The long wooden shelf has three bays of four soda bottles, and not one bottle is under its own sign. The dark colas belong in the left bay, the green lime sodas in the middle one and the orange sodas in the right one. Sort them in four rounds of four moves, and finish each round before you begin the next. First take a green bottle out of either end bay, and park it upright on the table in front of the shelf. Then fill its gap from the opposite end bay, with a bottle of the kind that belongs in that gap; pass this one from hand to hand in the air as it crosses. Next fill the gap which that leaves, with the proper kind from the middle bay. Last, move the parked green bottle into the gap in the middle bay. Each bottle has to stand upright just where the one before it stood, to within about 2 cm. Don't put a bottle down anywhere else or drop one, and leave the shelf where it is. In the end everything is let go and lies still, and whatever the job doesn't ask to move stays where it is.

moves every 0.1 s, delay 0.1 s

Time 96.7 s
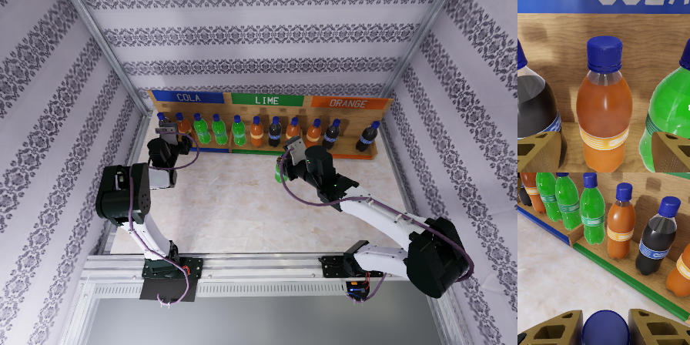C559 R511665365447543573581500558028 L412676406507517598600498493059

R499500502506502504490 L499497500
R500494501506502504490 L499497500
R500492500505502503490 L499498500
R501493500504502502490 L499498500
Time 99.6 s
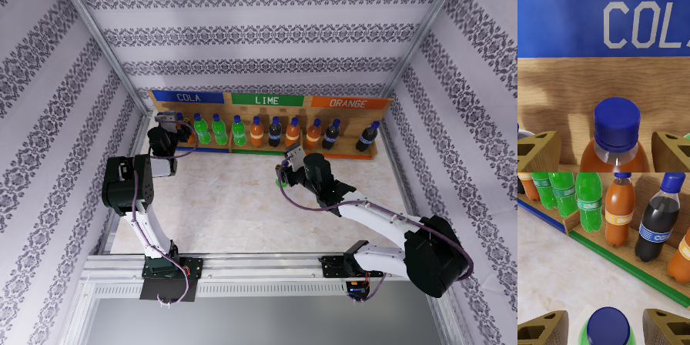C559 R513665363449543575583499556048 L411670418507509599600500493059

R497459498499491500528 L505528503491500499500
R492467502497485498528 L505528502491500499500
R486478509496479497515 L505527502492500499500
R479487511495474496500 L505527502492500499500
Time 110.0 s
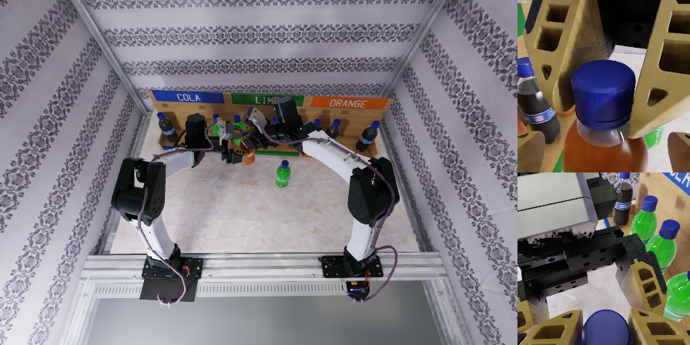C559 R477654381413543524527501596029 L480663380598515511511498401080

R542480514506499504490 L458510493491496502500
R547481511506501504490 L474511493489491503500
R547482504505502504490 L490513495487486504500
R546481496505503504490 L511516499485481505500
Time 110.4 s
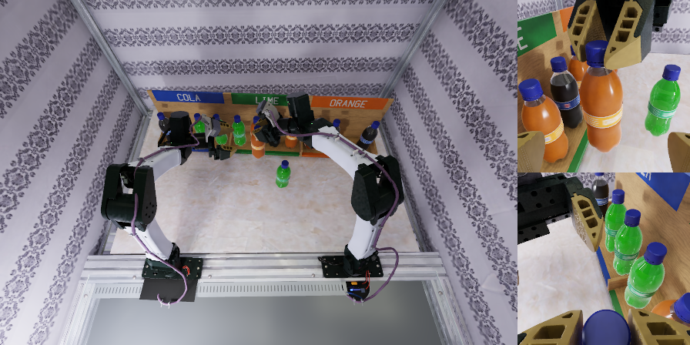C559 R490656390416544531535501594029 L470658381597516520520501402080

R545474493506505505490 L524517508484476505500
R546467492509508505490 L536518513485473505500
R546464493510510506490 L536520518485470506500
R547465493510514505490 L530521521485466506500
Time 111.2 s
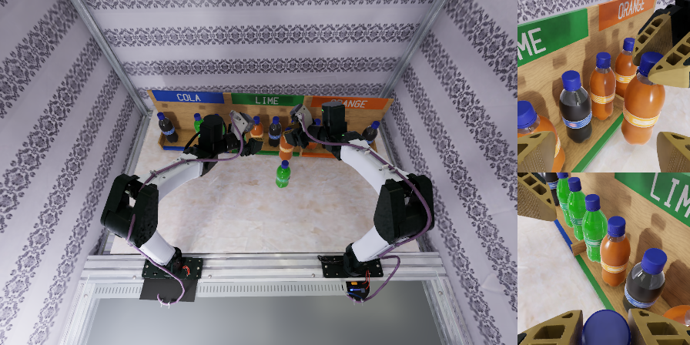C559 R518657388428545554561502579029 L495652386577527557560497420049

R552471501510526504490 L508529525487463508500
R553471501510527503490 L505539526485464510500
R554471501511527503490 L502549526484465511500
R554472501511528503490 L499553524484466512500
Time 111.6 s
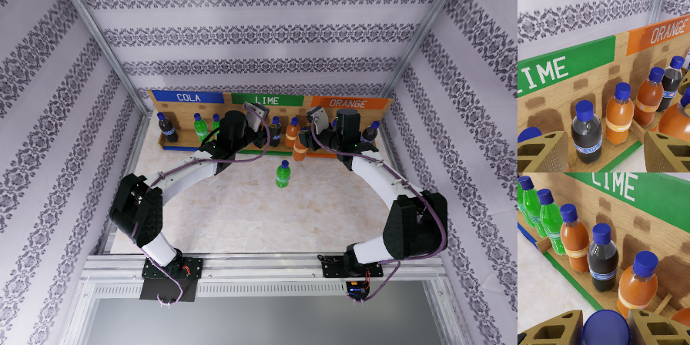C559 R532656388445545570579502561029 L502646391558529576580496440049

R555473501511528502490 L496554522485467512500
R555474500511528502490 L495552519487474510500
R556473499511528502490 L494551517489482509500
R557473499511527502490 L493551515490488508500
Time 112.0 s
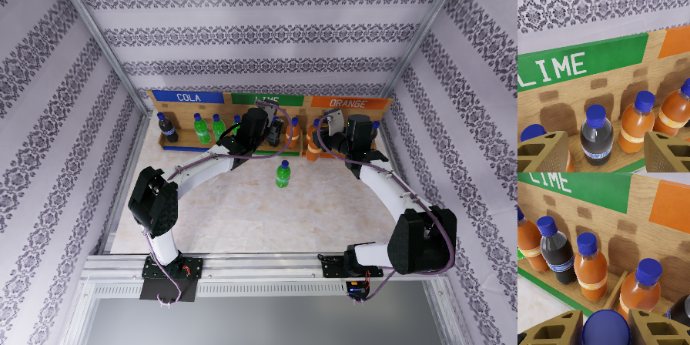C559 R547656388465545582592501539029 L504649396540535585591497459049

R557473499511526501490 L495549514491491508500
R557474498511525501490 L497547513491493507500
R557475497511524500490 L498546513492494506500
R556475496511522500490 L498546512492495506500
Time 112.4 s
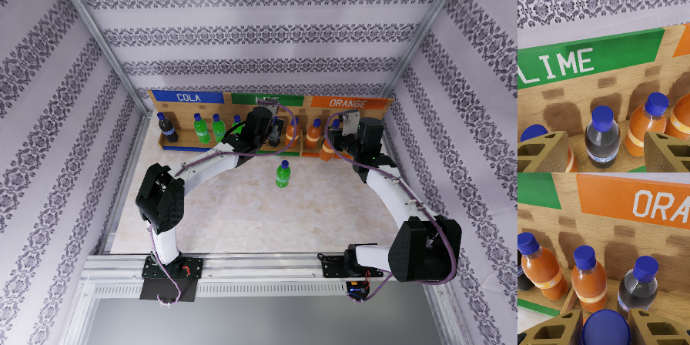C559 R562656388485545588599501516029 L505651399537537585592498462049

R556474497511520500490 L498547511492495506500
R552474504511517499490 L496545510492495506500
R549474511512515499490 L495543508492495506500
R538474525512512498490 L494541507492495506500
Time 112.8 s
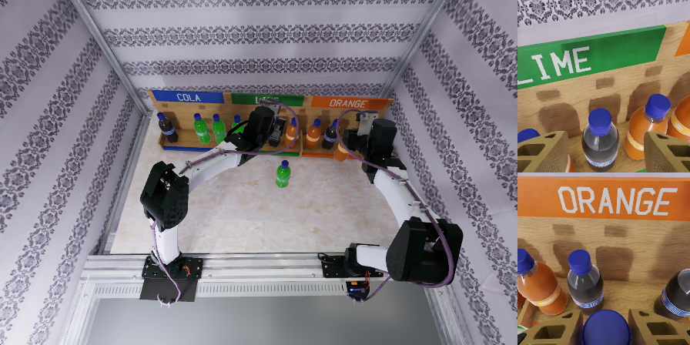C559 R577656388502545589600501498029 L506652400536537585592498462049

R530474537511509498490 L493541506492495506500
R521470545512506498490 L493543506492495506500
R517464547514504498490 L493544506492495506500
R515469543515504498490 L493540505493496506500
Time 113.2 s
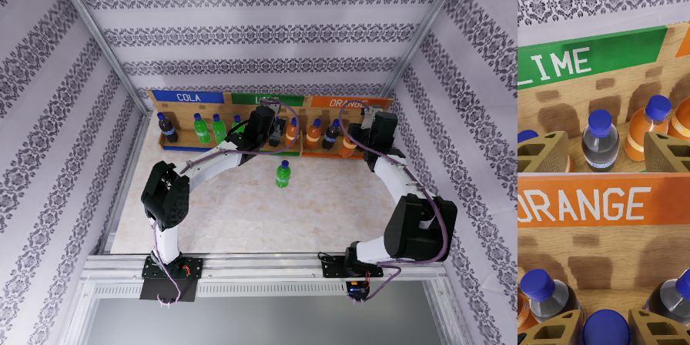C559 R583659399506547588600501492029 L506655401535539585593498463049

R514478539514503498490 L493529503495497504500
R512490526513503498490 L494514501497498502500
R510495517512503498490 L496506500
R509490510512503497490 L498505499
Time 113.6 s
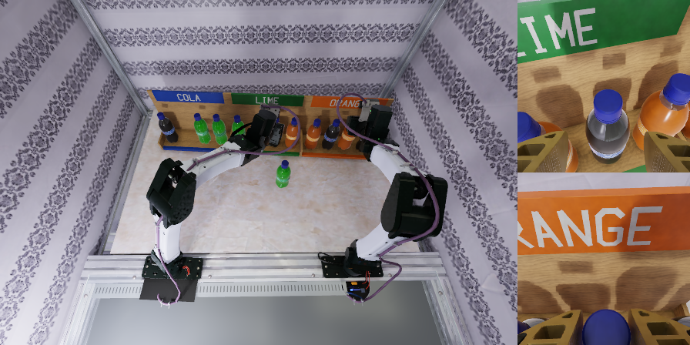C559 R584664408507546589600501491029 L505661402531544584594500466049

R508489504510502498490 L499504498
R507493499507502498490 L499504498
R506496497505502499490 L499503498
R506498497504502499490
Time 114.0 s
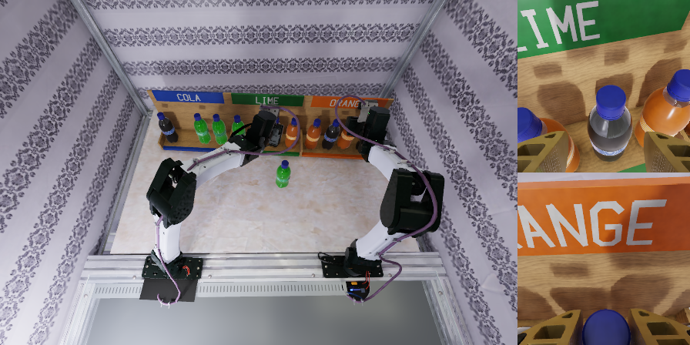C559 R585666409508544589600501491029 L504663402531545584594500466049

R506497497503502499490
R506497497503502499490 L501498500
R506499497503502499490 L501498500
R506501496502502499490 L501498500
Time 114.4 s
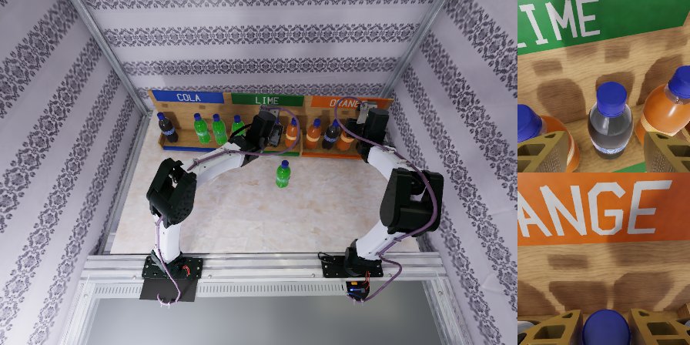C559 R585667409508545589600501491029 L504663402531545584594500466049

R506501496 L501498500
R506501496 L501498500
R506501496 L501498500
R506501496 L501498500
R506501496 L501498500
R506501496 L501498500
R505501496 L500498500
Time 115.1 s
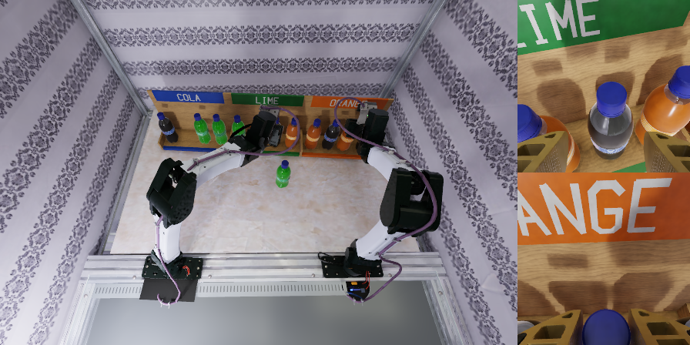C559 R585667409508544590600501491029 L504663402531545584594500466049

R505501496 L500498500
R505501496 L501498500
R504501496 L501498500
R504501496 L501498500
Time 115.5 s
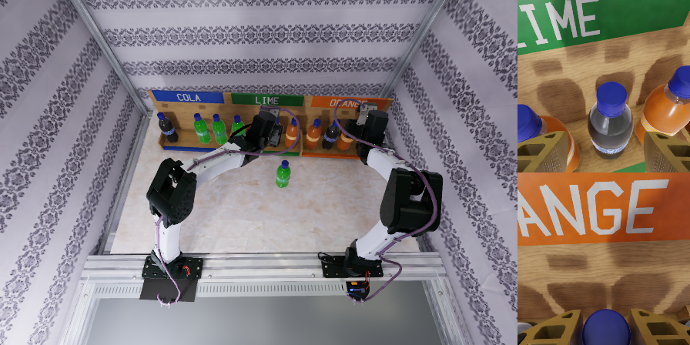C559 R585667409508543590600501490029 L504663402531545584594500466049

R504501496
R504501496 L500498500
R504501496 L500498500
R504501497
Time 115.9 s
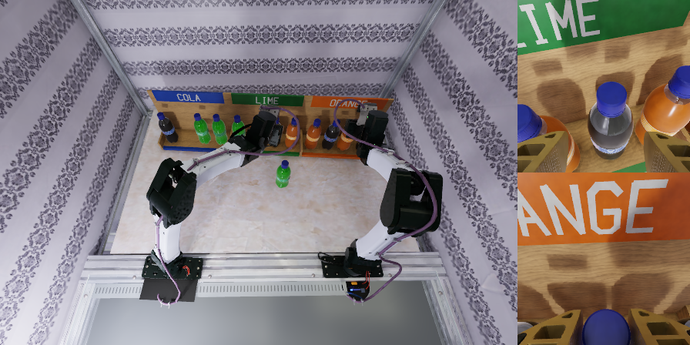C559 R585667408508542590600501490029 L504663402531545584594500466049

R503501497
R502501498
R501501498
R501501498
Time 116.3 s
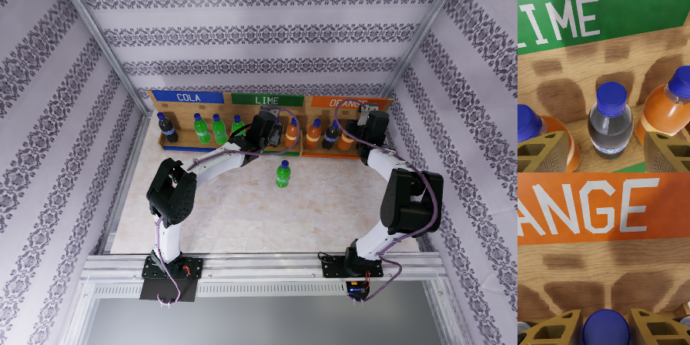C559 R586667408509543590599501489029 L504663402531545584594500466049

hold
hold
hold
hold
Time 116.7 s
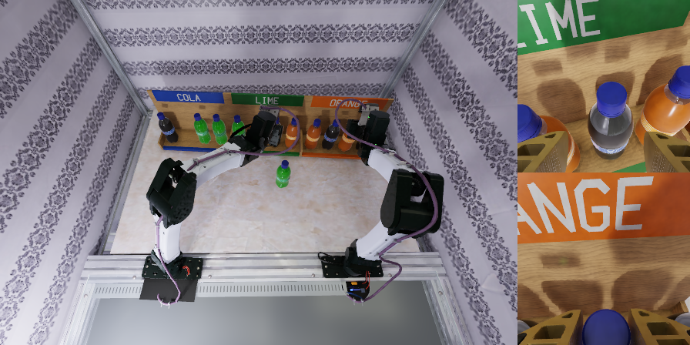C559 R586667408510543590599501489029 L504663402531545584594500465049

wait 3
R494496502501497501521 L507501510
R490492504503496502521 L514504521501501500500
R491492504503496502518 L518508530
R491489506504496502500 L518519532
R491476505505496502500 L511526524498501503500
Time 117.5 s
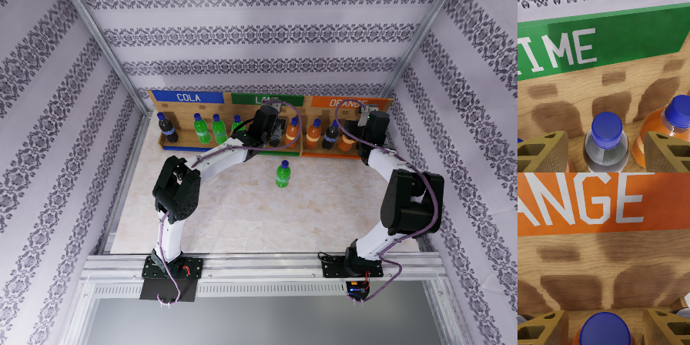C559 R586668407510545589599500489048 L508660409532541585594498466049

R491463504505496502500 L506524516497500504500
R490452497506496502500 L504517509498500504500
R490443492507496502500 L504511506499500503500
R489452480507496502500 L504510504
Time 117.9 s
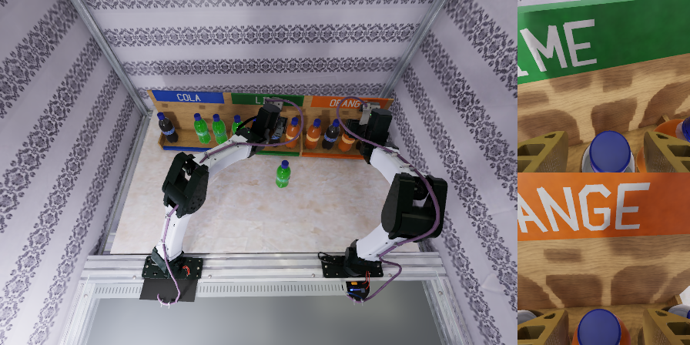C559 R586661404510545589599500489048 L509663412531543585594498467049

R488466472505495502500 L504513503498501503500
R485480466504493502500 L504513503498501503500
R482495462501491503500 L504513503499501503500
R474502464500489503500 L503513502499501503500
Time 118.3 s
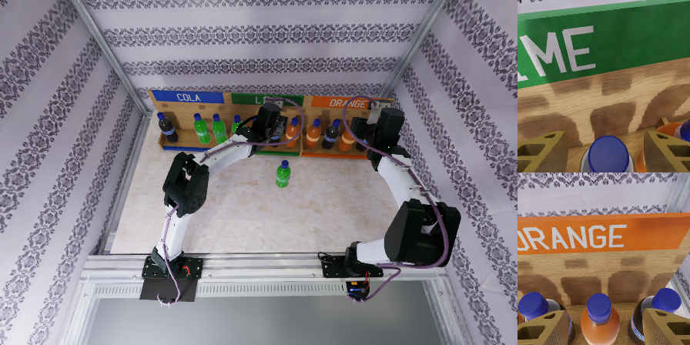C559 R585652392510542590599499489048 L509664413531543585594498466049

R467501468500487504500 L502510501
R459501472501485504500 L501504500
R453501475502483504500
R447503477501481503500 L501497500500500499460
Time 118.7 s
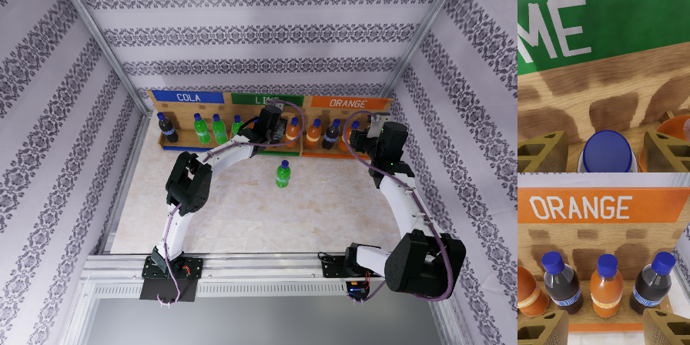C559 R577653380503543590600498497048 L509667413530545584594501466039

R447504478501480503500 L501497500500500499460
R448503478501480503500 L501497500500500499472
R448504478501480504500 L501497500501500499472
R448504477501480504500 L501497500501500499472
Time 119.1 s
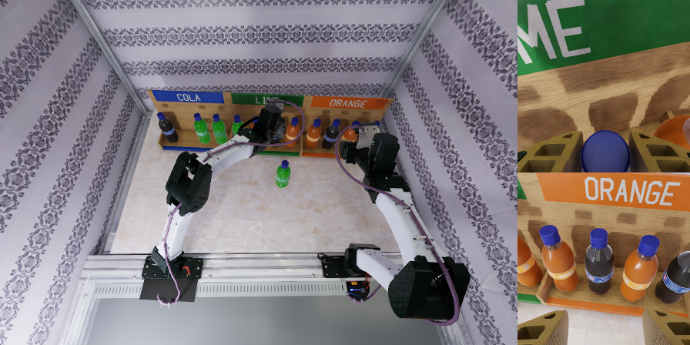C559 R567654373493543590600498509048 L510667413530545584594501466029

R448504476501480504500 L500497500
R449503476500481504500 L502482503504500496490
R450503476500481504500 L504467506508499493490
R461502483500485504500 L504465506509499493490
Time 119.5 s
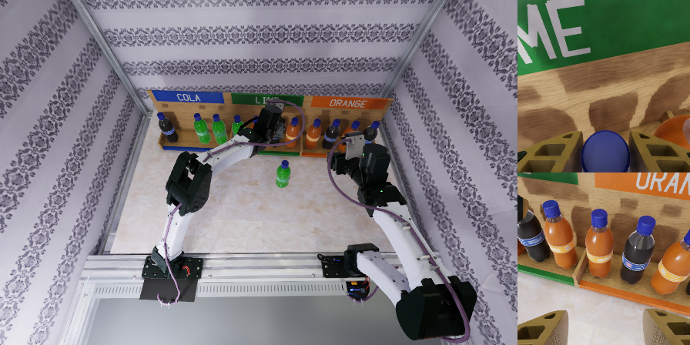C559 R554656365479543588597498524048 L510667413531545584594501465029

R462503482500485503500 L503453502509499493490
R460504480500485503500 L502442497508499493490
R455504477500483503500 L501438484508499493490
R457503476500484503500 L500435472508499493490
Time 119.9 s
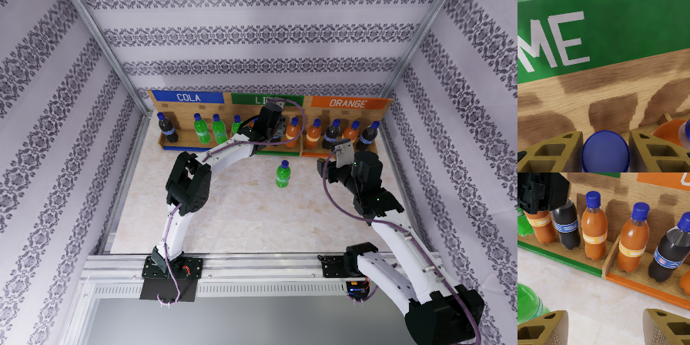C559 R544657358468544584593498537048 L510665413531545584594501465029

R462502479500486503500 L496439460508499493490
R465503481499488503500 L495441451509498492490
R468503484499490503500 L487447451509497492490
R470503486499490503500 L480453457508495491490
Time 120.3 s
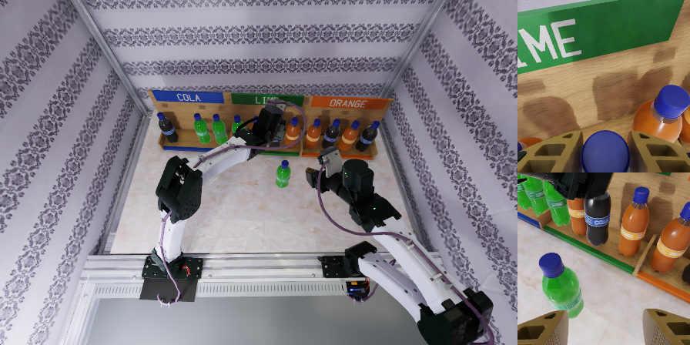C559 R534659351457545579587497549048 L509660400533547582593502462029

R472504490499492504500 L467457471509493491490
R472504493499493504500 L459457482510492490490
R473503498500495505500 L454455492511492490490
R473502502500496505500 L452454501512492489490
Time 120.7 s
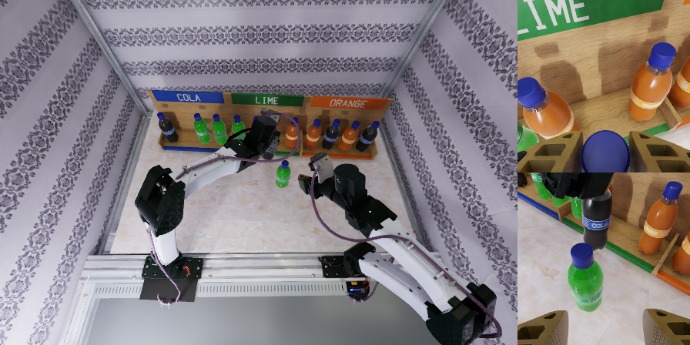C559 R528662348452547574583496556048 L498660390529550582593503465029

R476502507501498506500 L449453508513491489490
R476498510502498507500 L450455508513492489490
R478496512503499508500 L454458505513494490490
R478495512503499508500 L457459503513495491490
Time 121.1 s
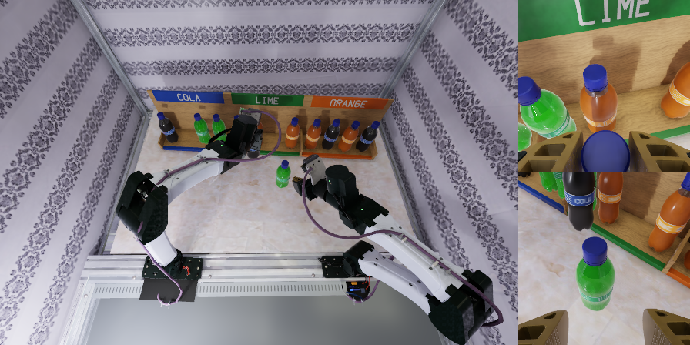C559 R525665349453549573583496556048 L483659393523549584596502473029

R479494512503498508500 L458460502513496492490
R480494511503498508500 L457460503513496493490
R481493510503498508500 L457460503513496493490
R481493510503498508500 L456461503514495494490
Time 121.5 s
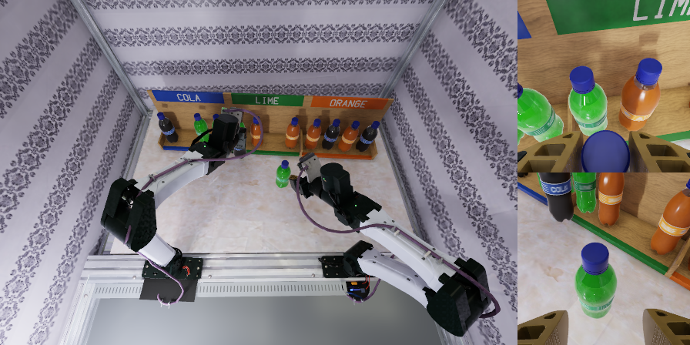C559 R523666352453549574583496556048 L469658394518549585598501479029

R482492508503498508500 L457462502514495494490
R484492506502498508500 L458463502514496495490
R485490504502498508500 L458463502514496495490
R485491503502498507500 L458462503514496496490
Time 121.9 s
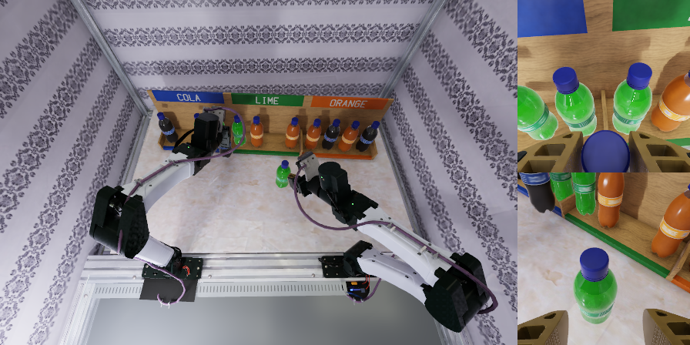C559 R522667353453548574583496556048 L454658395513548587599500486029

R485491503502498507500 L458463502514496496490
R485491503502498507500 L459463502514497497490
R488491503502498507500 L459465501514497497490
R491490503503498505500 L459465501514497498490
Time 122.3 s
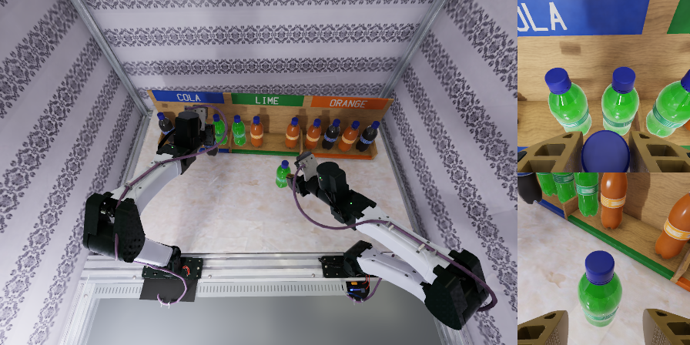C559 R520667353452547574583498556048 L439657397506548587600500493029

R494491502502498504500 L460466501514498498490
R495495501501498502500 L460465502515498499490
R496497499 L461465503515499500490
R497498499 L461465504515500500490
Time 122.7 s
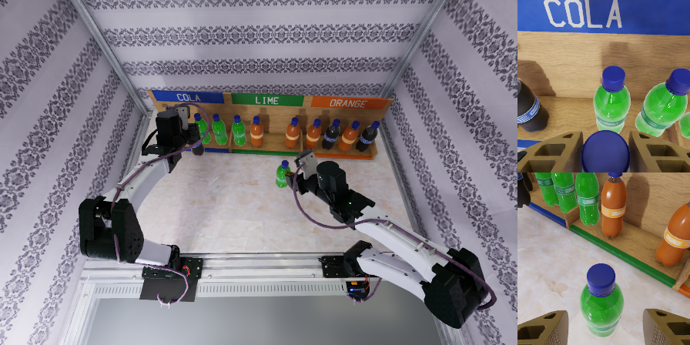C559 R519665354450544575583499556048 L422658398501548588600499499029

R498498498 L465464512515501501490
R498498499 L469465519515501501490
R499498499 L481465532515502501490
L490465545515502501490
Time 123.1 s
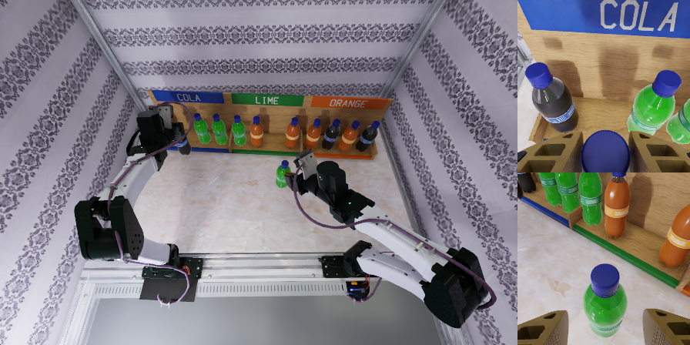C559 R519665354449544574582500557048 L412658400499549587600499502029

L498462551515503501490
L502460552516503501490
L503467547516502502490
L504476541515501502490
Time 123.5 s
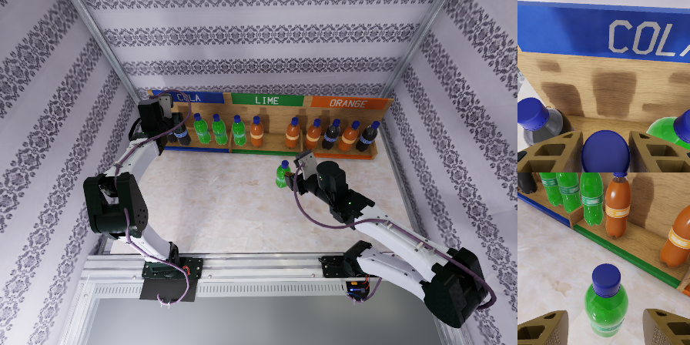C559 R519665354449544574582500557048 L411659415500547588600498501029

L505489529514501502490
L504493520514501502490
L504486514515501502490
L504484509513501501490
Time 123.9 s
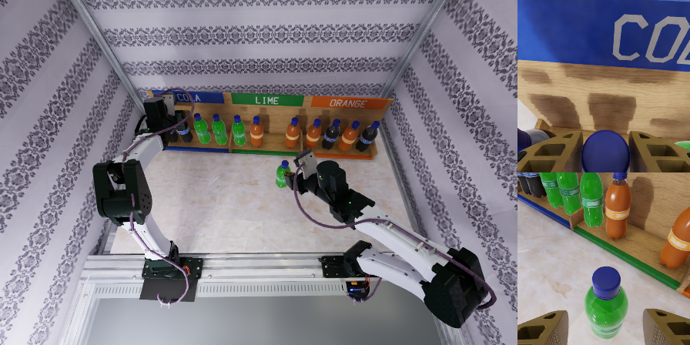C559 R519664354449544574582500557048 L410665420500547588600498501029

L504488505510501501490
L504492503507501501490
L504495501506501501490
L504496501505501501490
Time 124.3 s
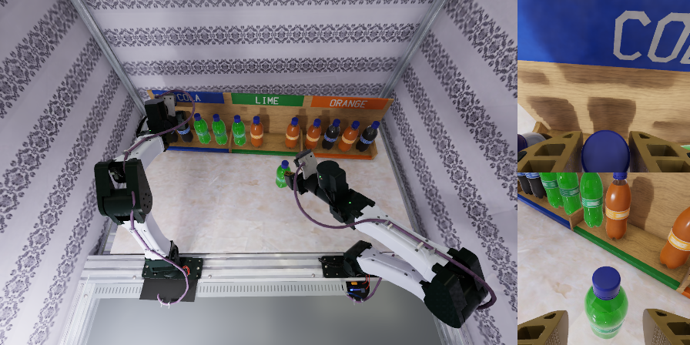C559 R519664354449544574582500557048 L410666420500547588600498501029

L504496501505501501490
L504496501505501501490
L505498500504501501490
L505498500504501501490
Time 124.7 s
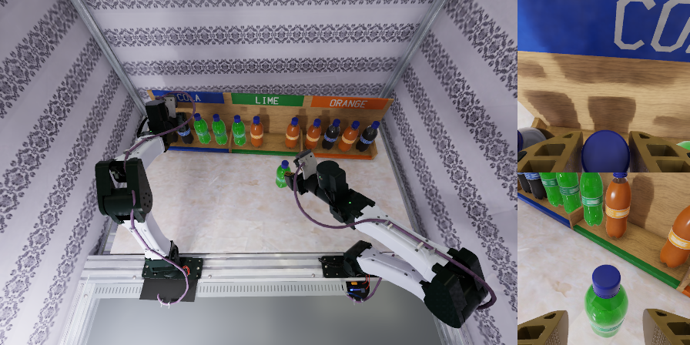C559 R519665354449544574582500557048 L410668420500548588600498501029

L505498500504501501490
L505497500504501501490
L505497500504501501490
L505497500504501501490
L504497500504501501490
L504497500
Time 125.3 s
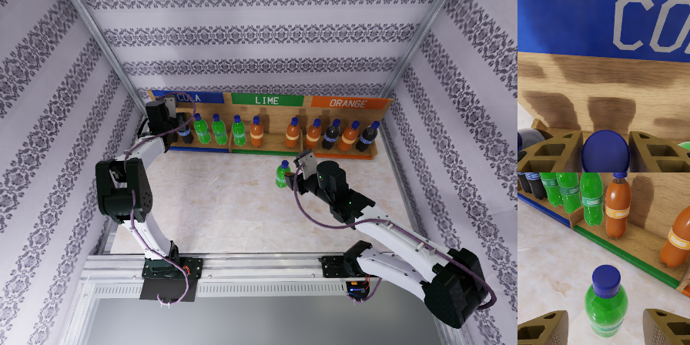C559 R519665354449544574582500557048 L411668420500546589600499501029

L503497499
L502498499
L501498499
L501498499
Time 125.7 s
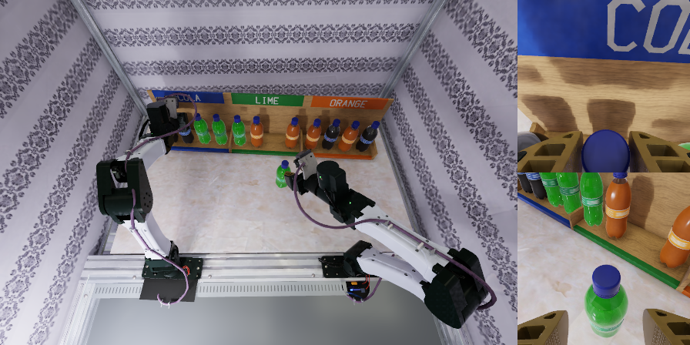C559 R519665354449544574582500557048 L411668421500544590600499500029

L501498499
L501498499
L501498499
L500498499
L500498499
L500498499
L500498499
L500498499
L500498499
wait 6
R493507511 L500499499500500500520
R486513521501501500500 L500498499500500500520
R480518529 L500498500500500500518
R478517532 L499503500
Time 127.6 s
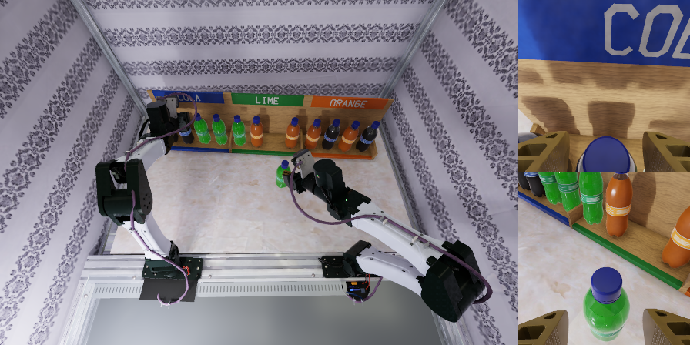C559 R516670357450548572582500557048 L412665420500543590600500500047

R482505526504501503500 L499496500
R486496521506501504500 L499484499
R491492514506501504500 L499474492
R494494509504501503500 L499461487
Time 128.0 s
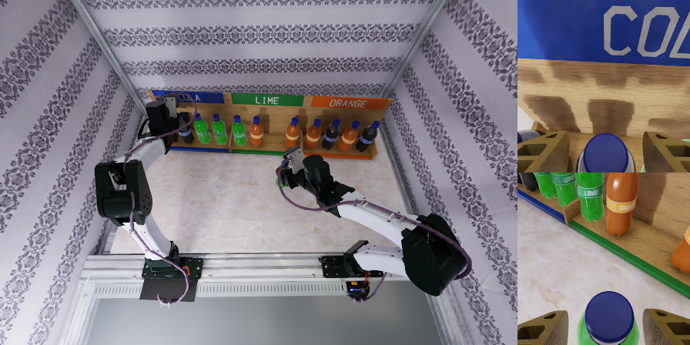C559 R512672363449546573582500557048 L412665419500546589600499500047

R497498506502501502500 L499462475
R497500505 L498472468
R498501505 L500488462499501500500
R498501505 L502506459495502500500
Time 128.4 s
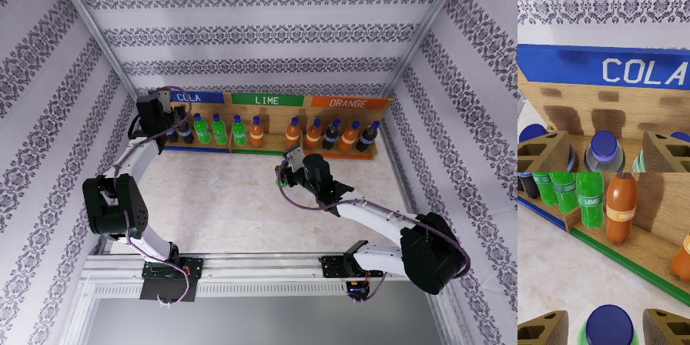C559 R512671364449545573582500557048 L412650410500539592600500500047

R498501504 L510517465494503499500
R499500503 L516518471494503500500
R500500502501500500460 L522516481495504500500
R500500501501501500460 L526514487496504500500
